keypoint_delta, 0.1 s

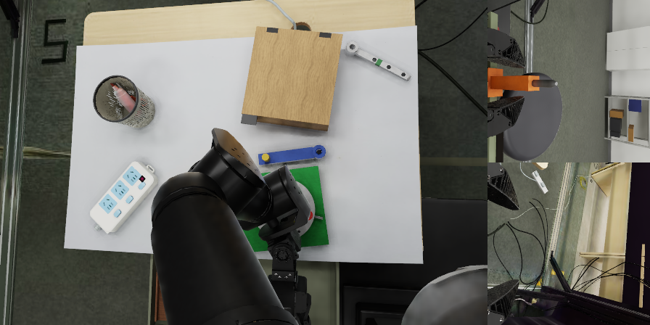R 560 670 323, -20 57 80, 97 0 24, 92. L -54 847 -300, -2 38 -92, -100 1 2, 39. Camera 865, -17 98 10, 99 17 0

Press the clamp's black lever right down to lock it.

L500468526504498499495498499
